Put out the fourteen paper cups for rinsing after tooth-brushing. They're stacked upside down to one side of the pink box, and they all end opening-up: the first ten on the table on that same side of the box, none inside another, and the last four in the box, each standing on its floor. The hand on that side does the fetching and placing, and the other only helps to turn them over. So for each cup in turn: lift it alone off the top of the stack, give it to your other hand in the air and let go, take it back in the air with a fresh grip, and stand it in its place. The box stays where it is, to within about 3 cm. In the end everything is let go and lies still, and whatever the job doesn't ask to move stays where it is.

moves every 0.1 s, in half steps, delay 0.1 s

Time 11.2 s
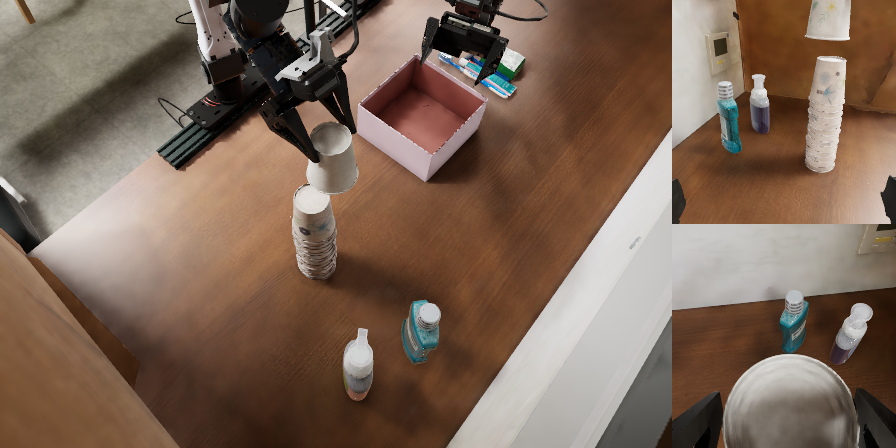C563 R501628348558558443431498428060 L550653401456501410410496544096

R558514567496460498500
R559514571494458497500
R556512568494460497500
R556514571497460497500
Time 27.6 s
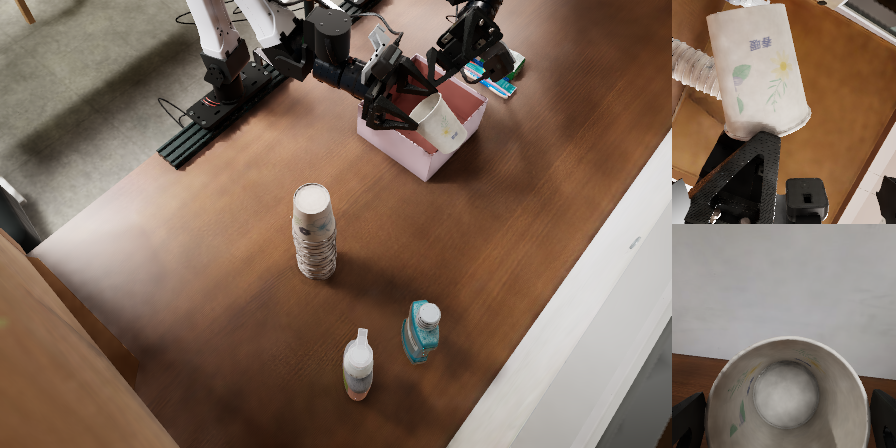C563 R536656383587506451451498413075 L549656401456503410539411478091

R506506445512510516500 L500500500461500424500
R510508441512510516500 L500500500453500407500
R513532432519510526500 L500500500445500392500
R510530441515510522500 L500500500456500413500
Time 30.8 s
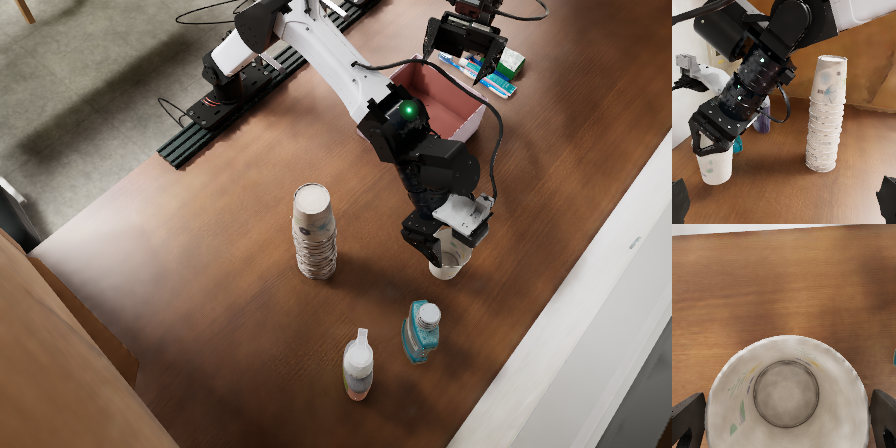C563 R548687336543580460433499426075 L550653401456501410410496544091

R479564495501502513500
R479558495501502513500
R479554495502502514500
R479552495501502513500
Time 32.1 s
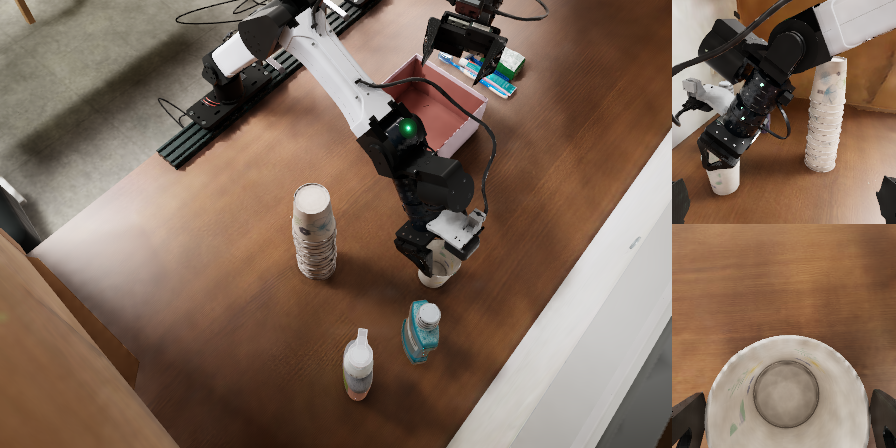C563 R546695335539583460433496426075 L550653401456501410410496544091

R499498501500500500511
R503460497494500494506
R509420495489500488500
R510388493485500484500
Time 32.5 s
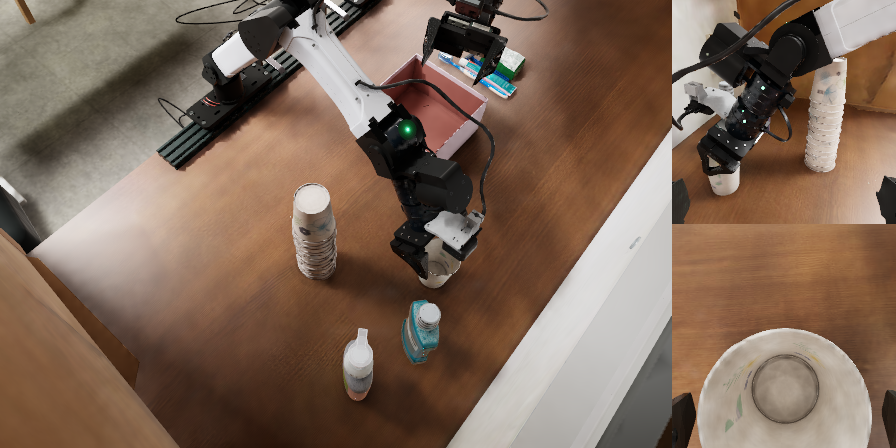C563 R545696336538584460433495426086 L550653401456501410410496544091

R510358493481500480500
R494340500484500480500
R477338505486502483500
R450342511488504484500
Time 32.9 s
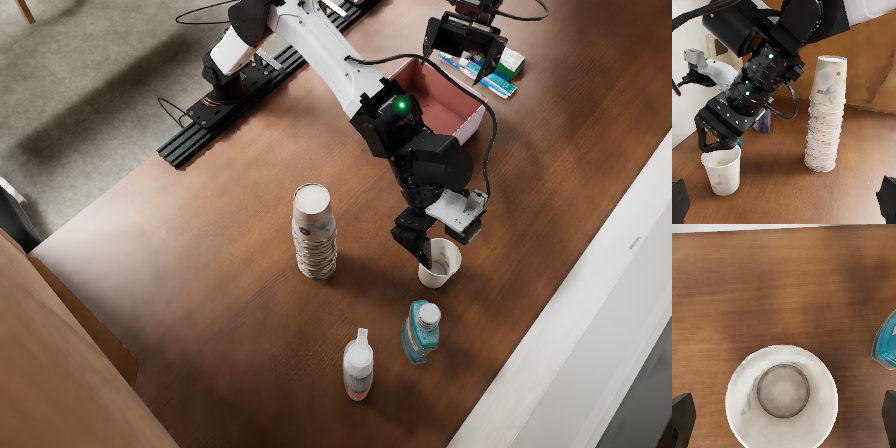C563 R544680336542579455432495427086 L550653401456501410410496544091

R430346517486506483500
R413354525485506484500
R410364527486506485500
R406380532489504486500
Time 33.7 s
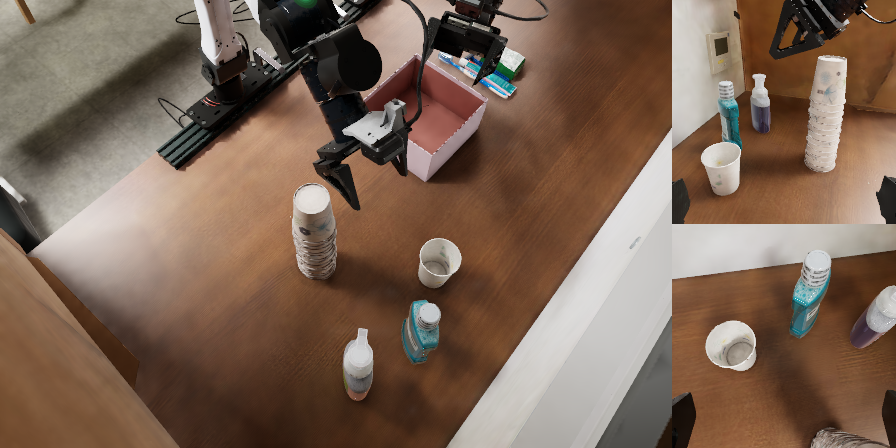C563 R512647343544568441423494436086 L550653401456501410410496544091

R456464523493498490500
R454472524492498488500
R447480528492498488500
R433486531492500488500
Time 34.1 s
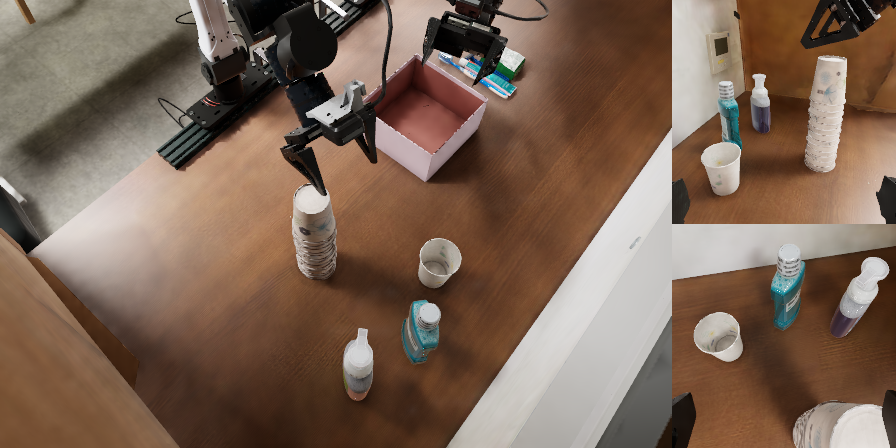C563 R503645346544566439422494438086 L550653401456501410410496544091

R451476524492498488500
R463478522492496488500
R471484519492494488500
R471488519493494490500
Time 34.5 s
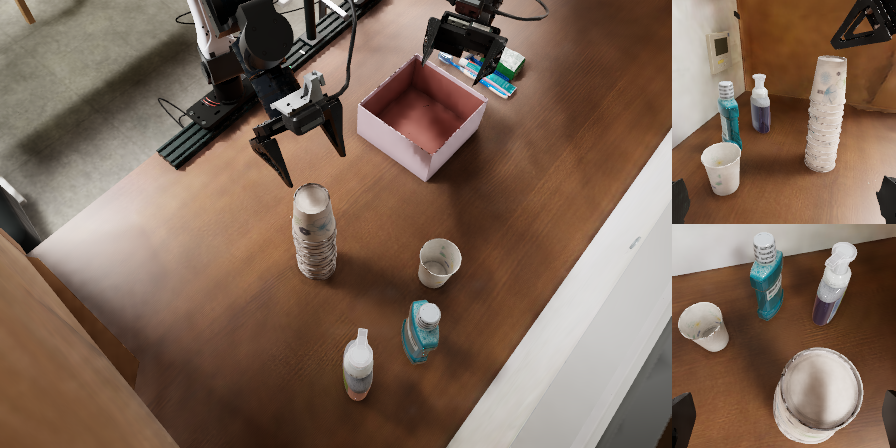C563 R492646349544562435419495441086 L550653401456501410410496544091

R478484518495494491500
R485482517495494491500
R491482514495494491500
R493482513493494493500
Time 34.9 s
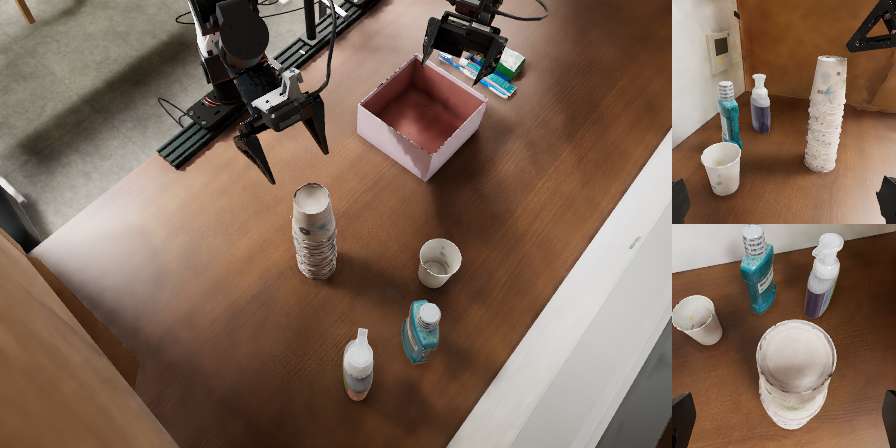C563 R486647351544561434419496442086 L550653401456501410410496544091

R494482511493494493500
R494482511493496493500
R493482510496496493500
R497482508496496493500
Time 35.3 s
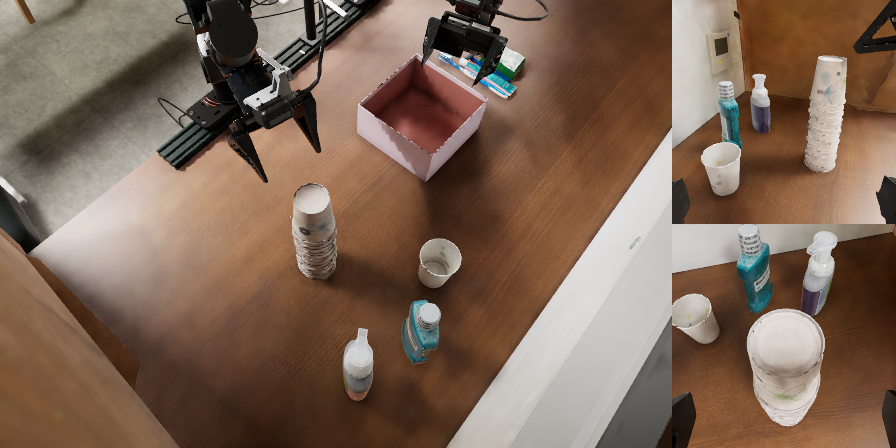C563 R483647352545559433418496442086 L550653401456501410410496544091

R503482509496494493500
R508482509496494496500
R508480506496494496500
R508480506496494496500
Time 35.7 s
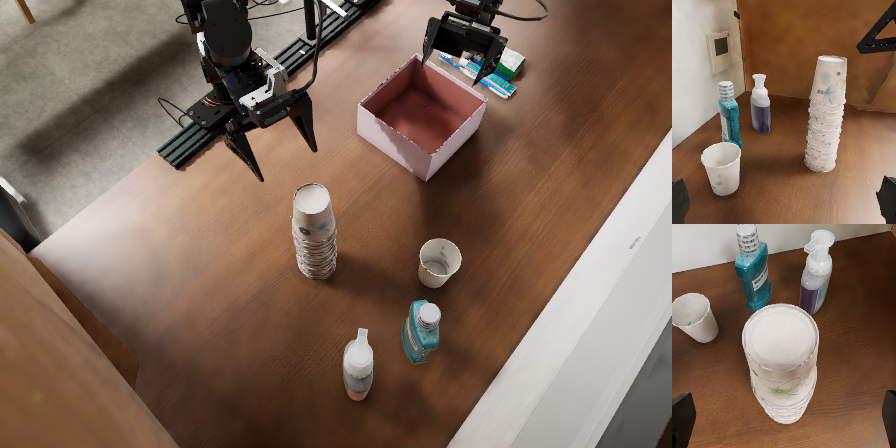C563 R482647352545559433418497442086 L550653401456501410410496544091

R508480506496494496500
R507480504496496496500
R506484503
R503488500
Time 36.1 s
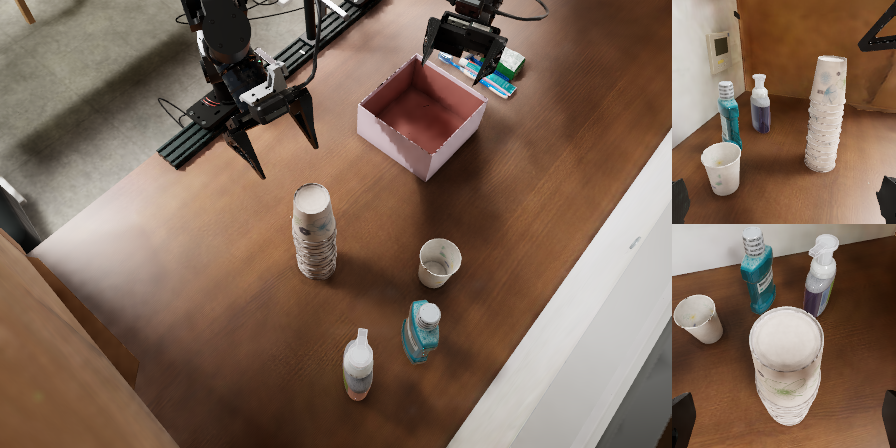C563 R483646353547558433419497441086 L550653401456501410410496544091

R503490500
R501490499
R501492499
R501492499
R501492499
R500492497
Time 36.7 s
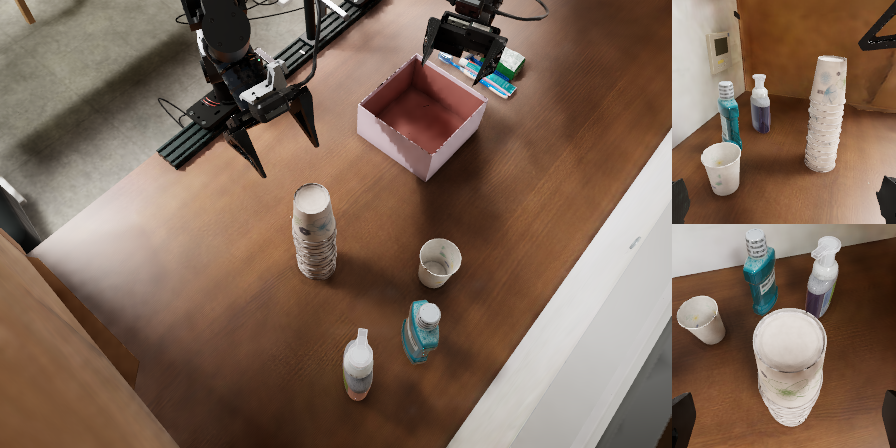C563 R483646353548558434420497440086 L550653401456501410410496544091

R500494497
hold
hold
hold
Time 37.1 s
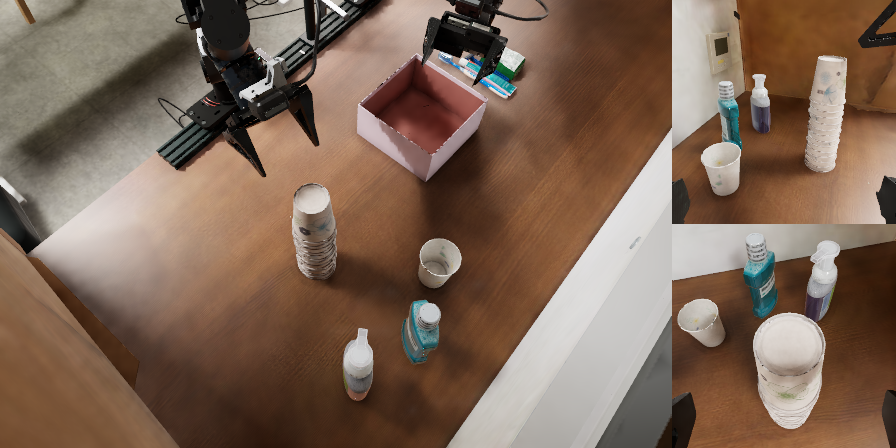C563 R483645353548557433420497440086 L550653401456501410410496544091

R512516483500500500495
R524530467500500500495
R527550458
R526564464510502504500
R521560472510502504500
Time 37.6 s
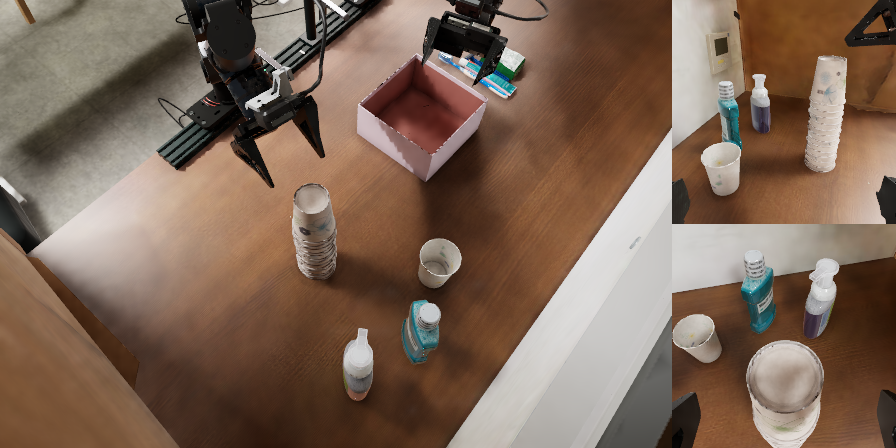C563 R487647346549554432420496440082 L550653401456501410410496544091

R512548483508504503500
R509546486510504502500
R509546489510504502500
R510550488511504503500
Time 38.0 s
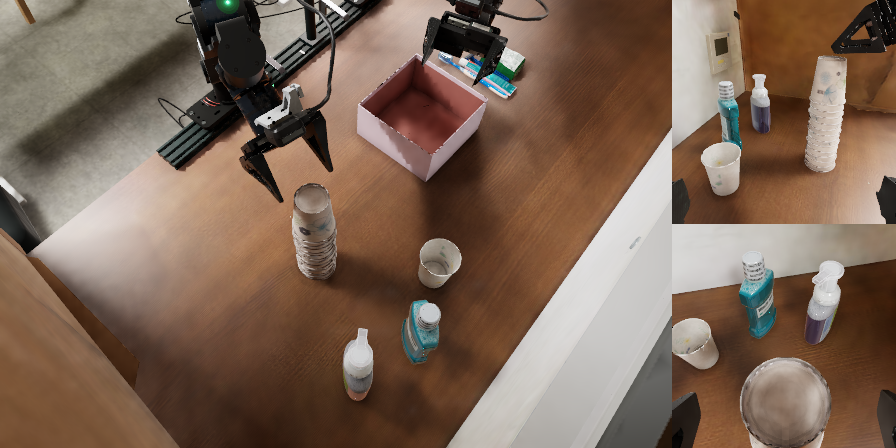C563 R489649343550553431421496439082 L550653401456501410410496544091

R509550489511504503500
R507546490508504503500
R506542489508504503500
R507546490508504503500
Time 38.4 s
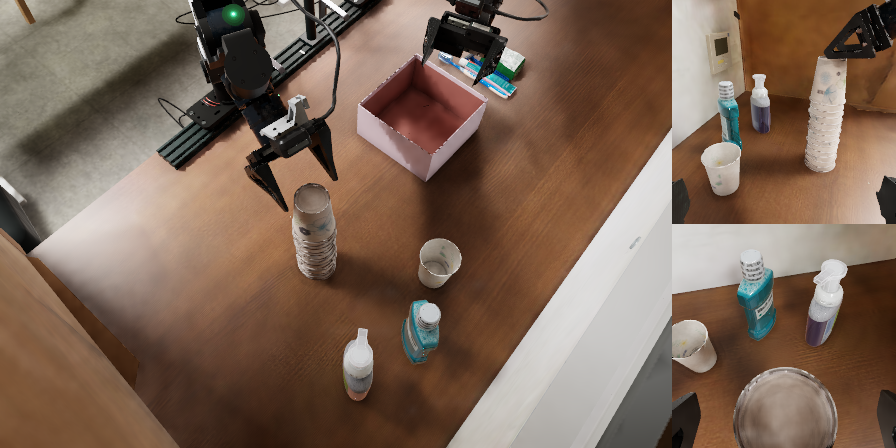C563 R491650342550553431421496439082 L550653401456501410410496544091

R504546493511504503500
R503540497511504503500
R500538500511504503500
R500534500508504503500
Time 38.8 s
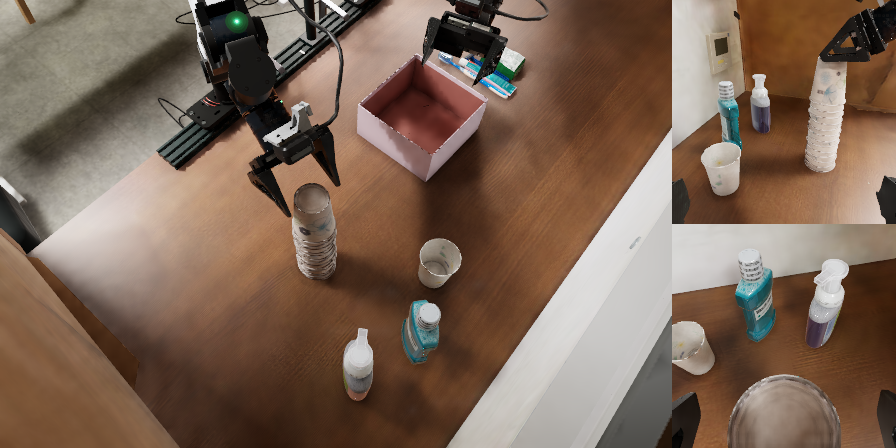C563 R491652340549554432420496439082 L550652401456501410410496544091

R501532501508504503500
R500534503508504503500
R499530501508502503500
R497524503507502502500
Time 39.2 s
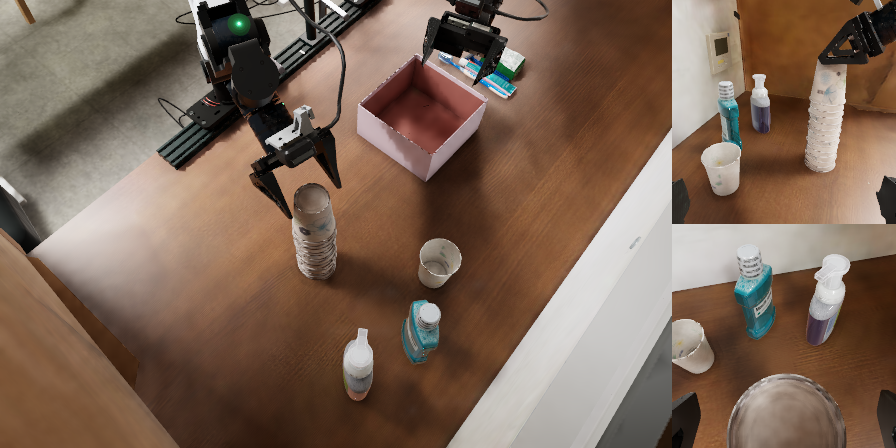C563 R492654340548555432420497440082 L550652401456501410410496544091

R497520503
R497516506
R497510503
R499504501
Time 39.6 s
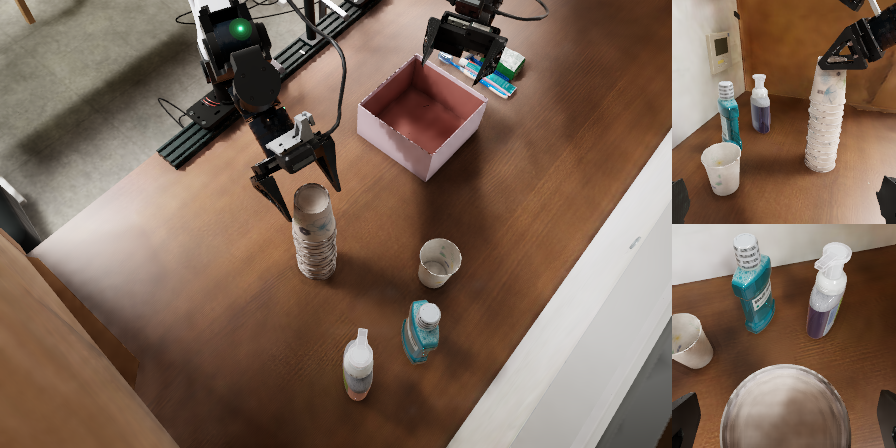C563 R492656340548557433420498441082 L550652401456501410410496544091

hold
hold
R500500500500500500495
R500500500500500500495
R500500500500500500490
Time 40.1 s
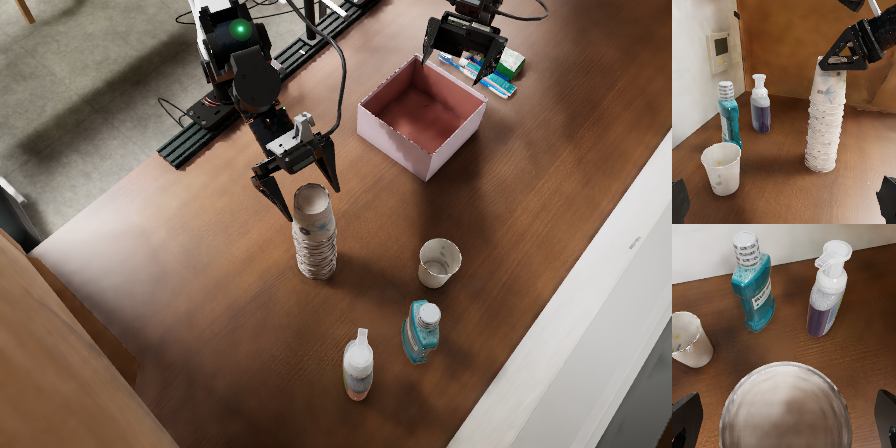C563 R492656340548557433420498441077 L550652401456501410410496544091

R500500500500500500490
R500500500500500500490
R500500500500500500490
R500500500500500500490
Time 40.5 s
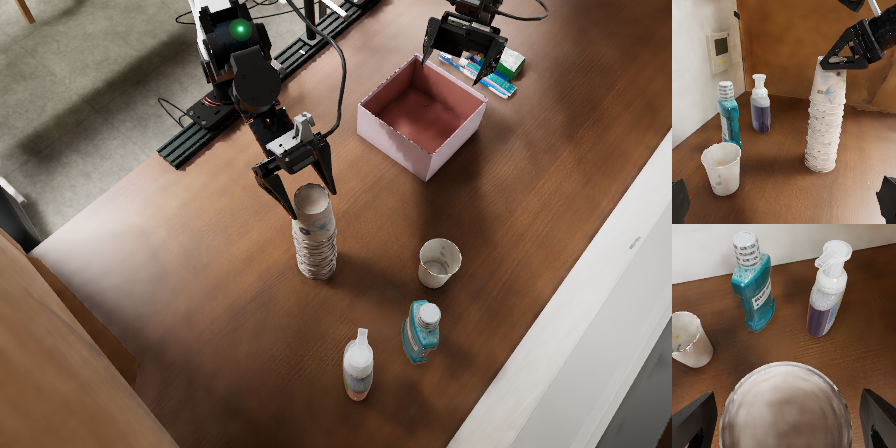C563 R492656340548557433420498441064 L550652401456501410410496544091

R500500500500500500490
R500500500500500500490
R500500500500500500490
R500500500500500500490
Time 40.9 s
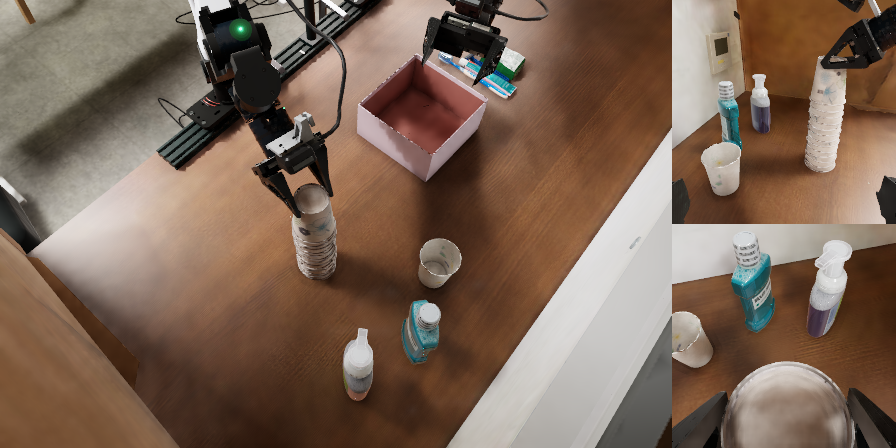C563 R492656340548557433420498441054 L550652401456501410410496544091

R500500500500500500495
R500500500500500500495
R502490496499500499495
R503478494496500498505
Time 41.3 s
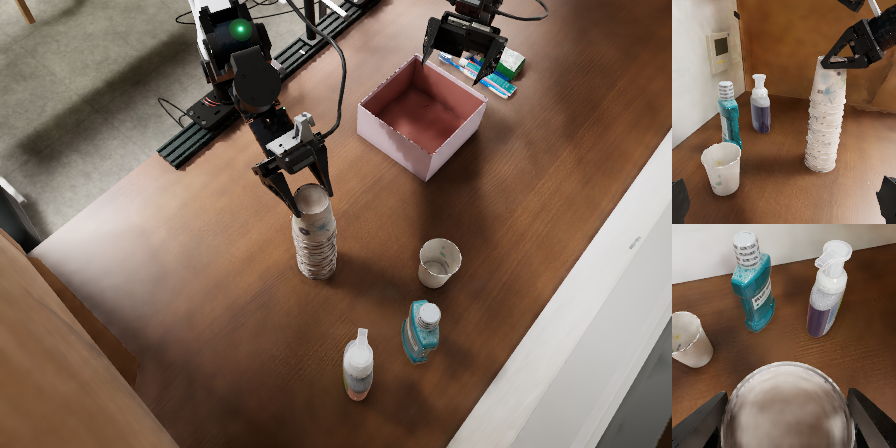C563 R492656340548557433420498441054 L550652401456501410410496544091

R504458493
R504438490
R507408487493500496500
R507388485490500496500
R507376487489500494500
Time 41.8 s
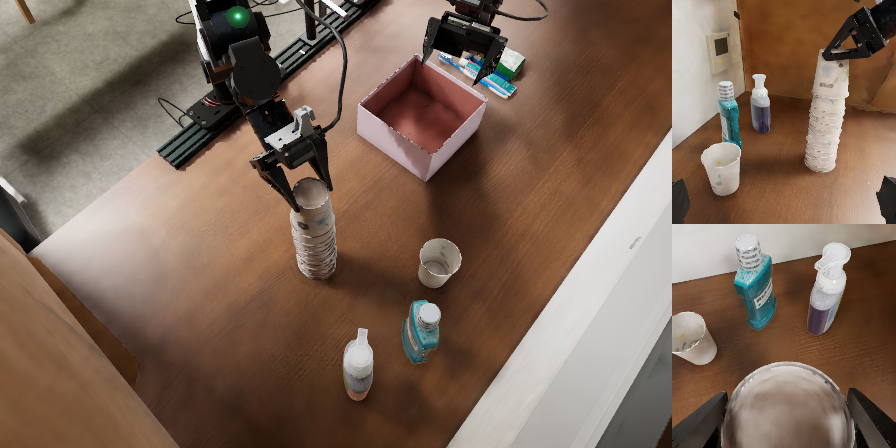C563 R491651341547559435420498441054 L550652401456501410410496544091

R506376489490500496500
R511382500492498497500
R517386509493496498500
R539420529494480497500
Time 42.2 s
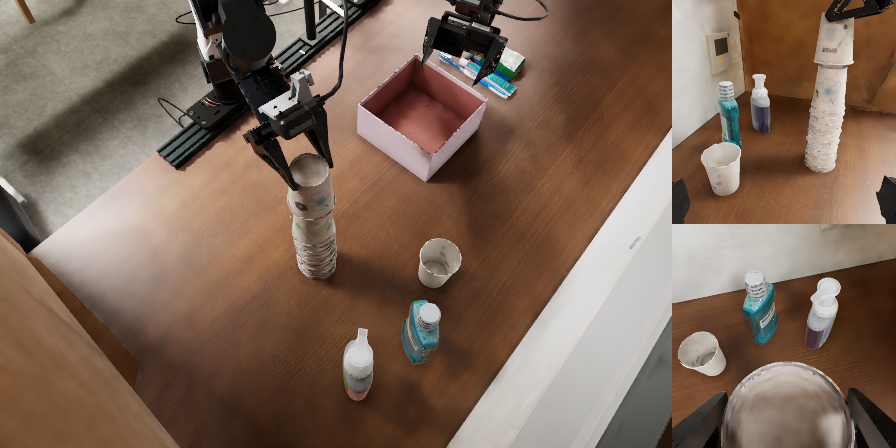C563 R492633341547560435420498440054 L550652401456501410410496544091

R555452544493468496500
R548478539493468496500
R555488550493464496500
R559496560494460497500
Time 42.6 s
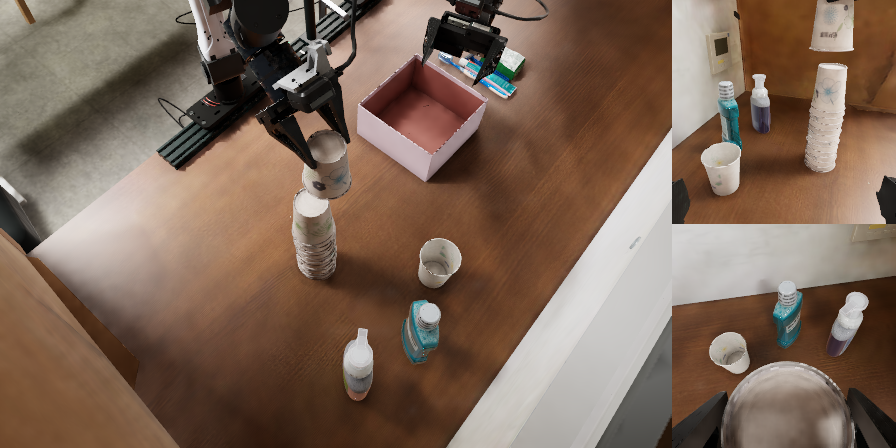C563 R499631346555559441428499431054 L550652401456501410410496544091

R561496564493460498500
R559490568490458496500
R560488572489458494500
R556488568490460493500
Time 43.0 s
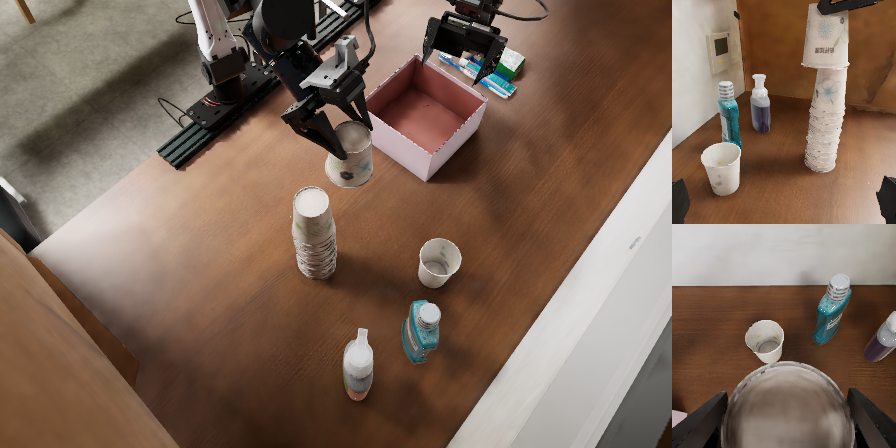C563 R507635353563561452440499420054 L550652401456501410410496544091

R558490569492458494500
R559492571492456494500
R556490568493458493500
R559494568493458493500
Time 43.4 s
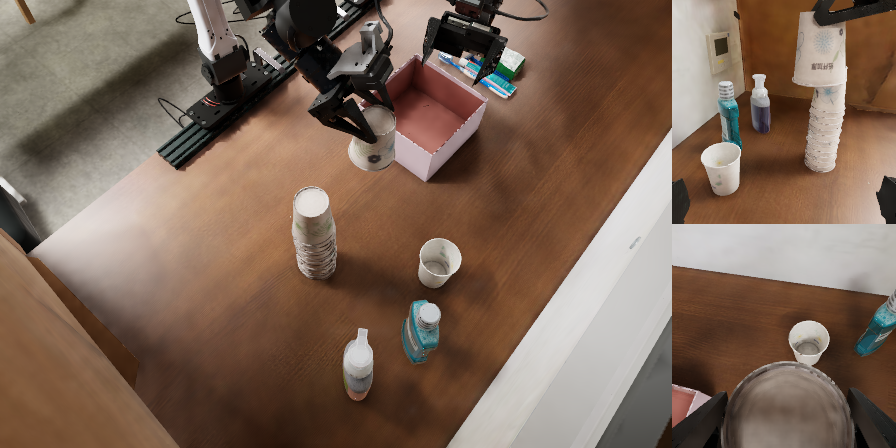C563 R518637363573560467458500409054 L550652401456501410410496544091

R560498569493456493500
R559502565494458494500
R559508565496458496500
R562514565497456497500
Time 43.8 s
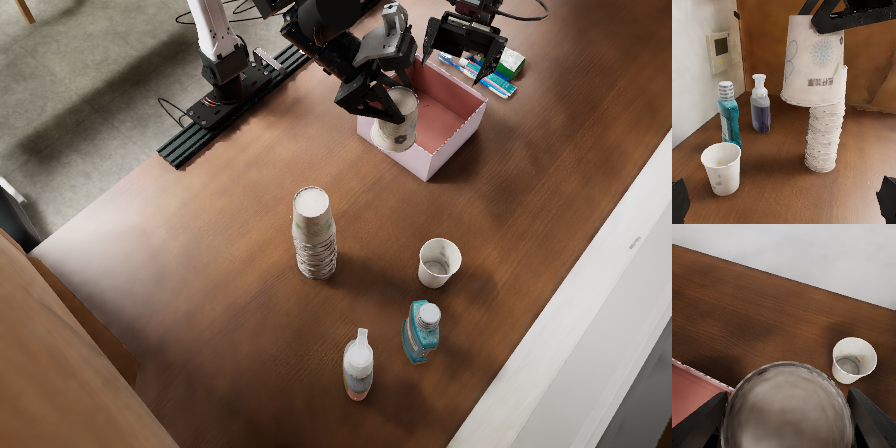C563 R527638372579558480476499403054 L550652401456501410410496544091

R559512562497460497500
R558508567497460494500
R559500571496460493500
R551496565496464493500
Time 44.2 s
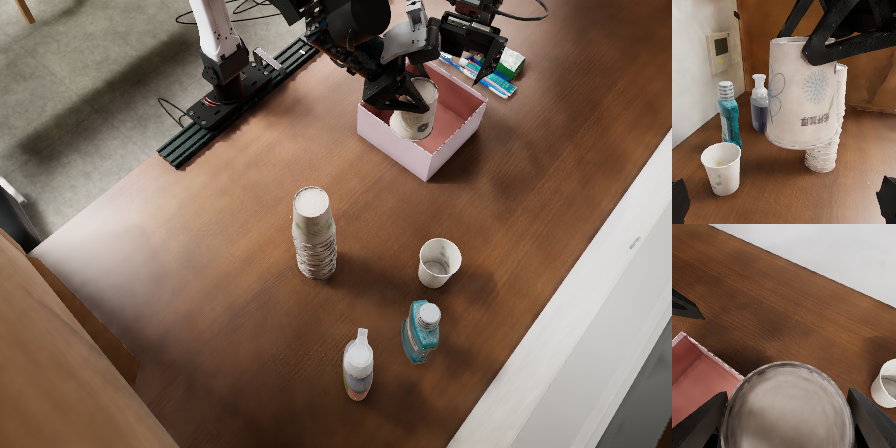C563 R536642382581559496495500400054 L550652401456501410410496544091

R549494566496474493500
R544488563496484493500
R539488562497490494500
R520494539
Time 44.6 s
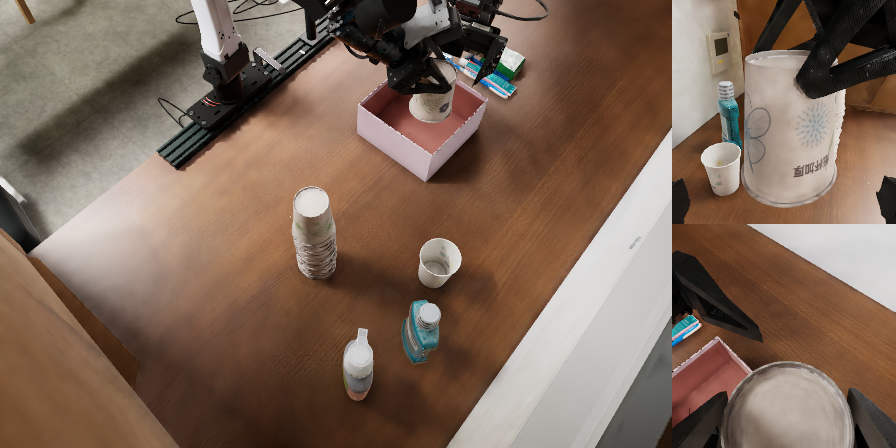C563 R544643393581558505507499400054 L550652401456501410410496544091

R515490527
R512488524
R513486529
R511484526
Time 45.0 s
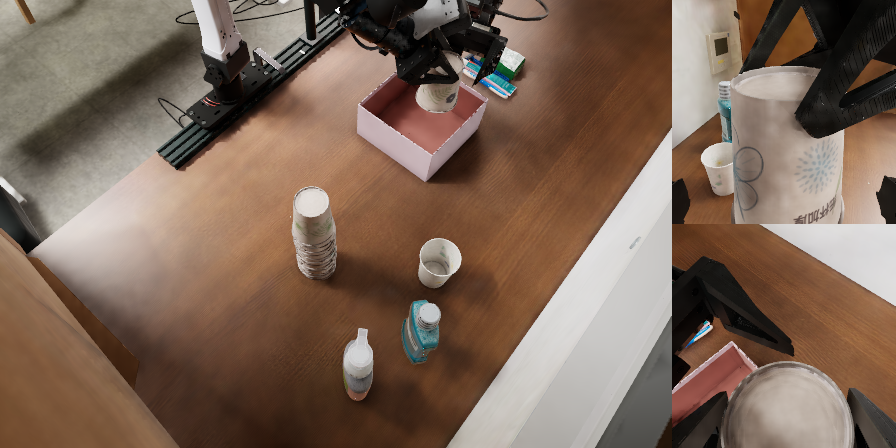C563 R546644396581559505507499400054 L550652401456501410410496544091

R508482520497502494500
R507482519497502494500
R505480520497502494500
R505478520497500494500
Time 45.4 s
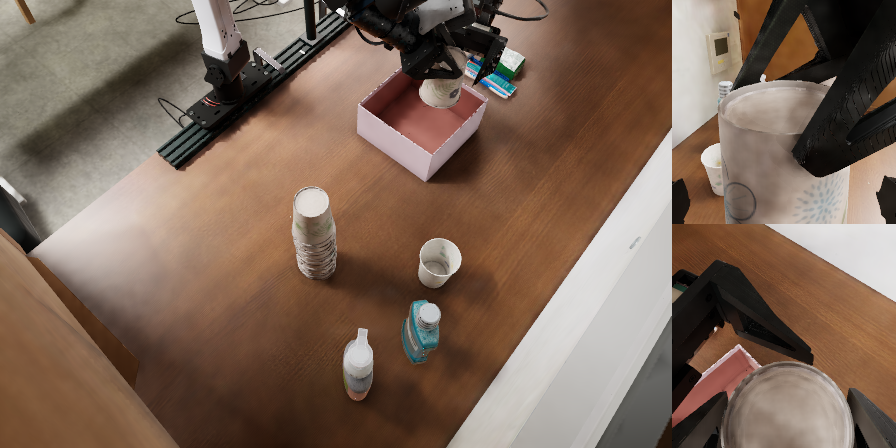C563 R548645400580559505506499400054 L550652401456501410410496544091

R505476517497500491500
R503476511497500491500
R498476510497500494500
R497474506497500494500
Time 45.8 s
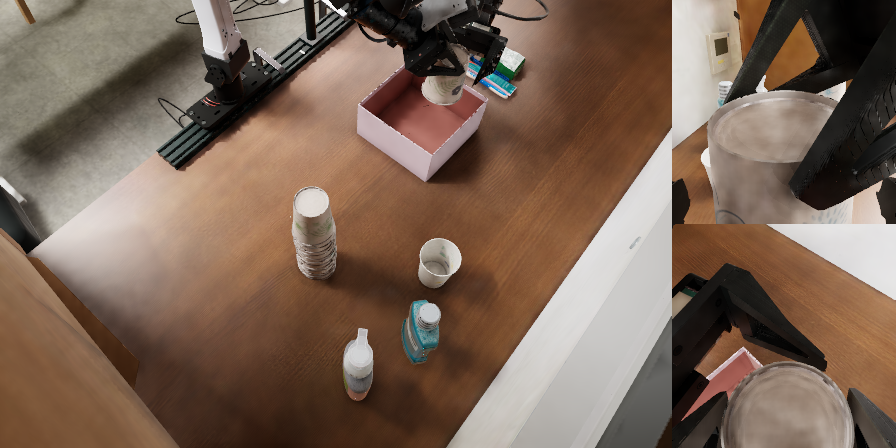C563 R549645401580559505506499400054 L550652401456501410410496544091

R497474506496500493500
R497472506497500491500
R496474507499500493500
R497476506497498494500
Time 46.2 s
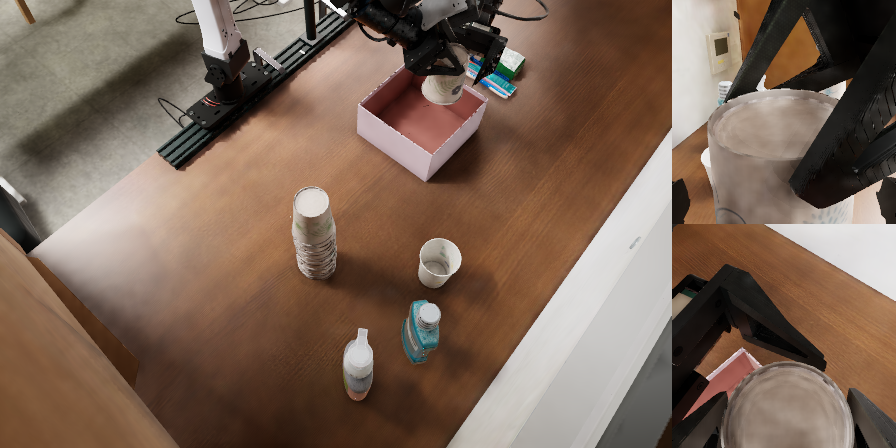C563 R549644402581558504506499400054 L550652401456501410410496544091

R500484506
R500492503
R501494501
R501494501
R501494501
R500494500
R500494500
R501494501
R500494500
R500496500
R501494501
R501496501
R501496499
R501496501
R500496500 L500500500500500500495
L500500500500500500495
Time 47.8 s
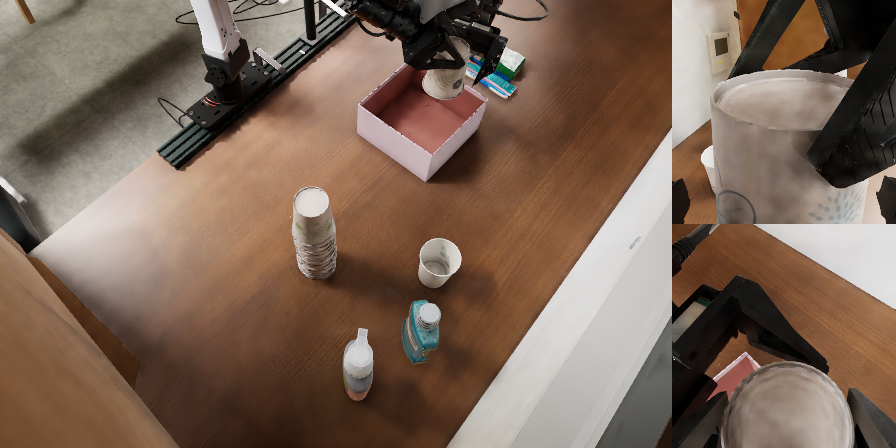C563 R549643402582557504506498400054 L550652401456501410410496544090

L500500500500500500490
L500500500500500500490
L500500500500500500490
L500500500500500500490
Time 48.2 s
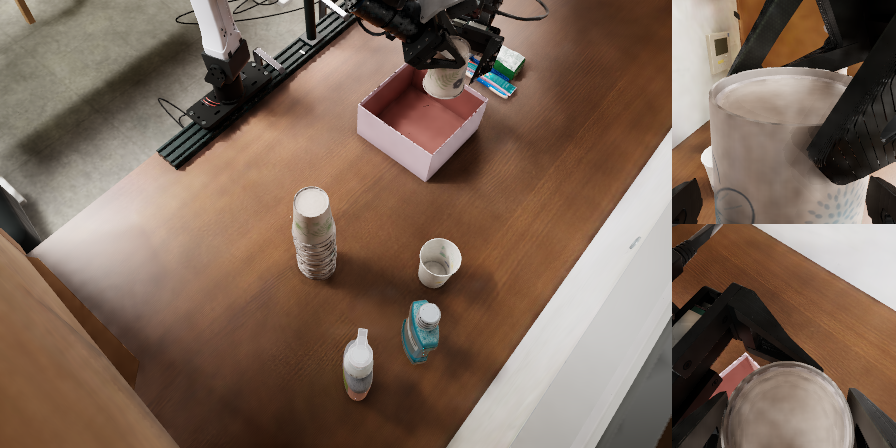C563 R549642402582557504506498400054 L550652401456501410410496544076

L500500500500500500490
L500500500500500500490
L503500500500500500490
L503500500500498500490
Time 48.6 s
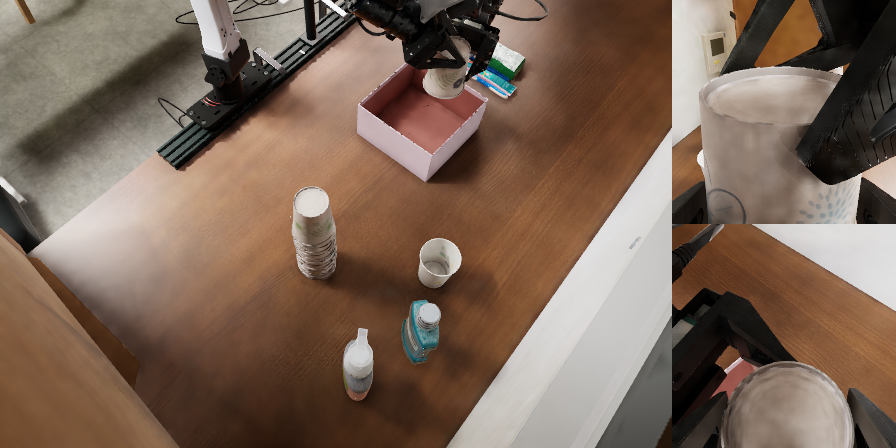C563 R549642402582557504507498400054 L549652401454501411411496545065

L503500500500498500495
R500500500500502500539 L501500499500498500495
R501500499500502500539 L501500499500498500495
R476484498500502500520 L503500500500500500505
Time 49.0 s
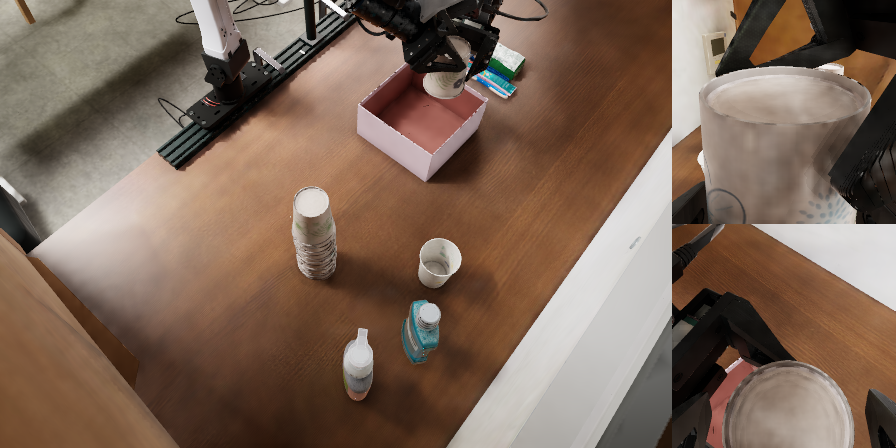C563 R549642402582557504507498400081 L549652401455501411411496545065

R452468496
R449460496
R449460496496504490500
R448476500497506489500
